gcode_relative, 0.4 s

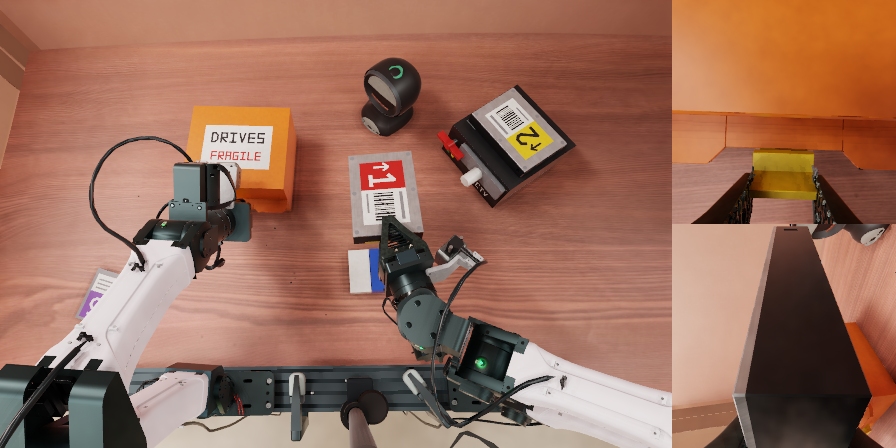R 240 -42 208, 95 27 -19, -18 -7 -98, 26. L 313 226 81, 47 -4 -88, -6 -100 1, 30. Camera 58 28 787, 31 1 -95, -1 -100 -2

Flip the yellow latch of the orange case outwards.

T1 G91 G1 X0.0 Y0.0 Z0.0 A0.0 B0.0 C0.0 S0.0
T2 G91 G1 X-11.8 Y3.3 Z-16.1 A-1.6 B-19.3 C0.8 S24.1
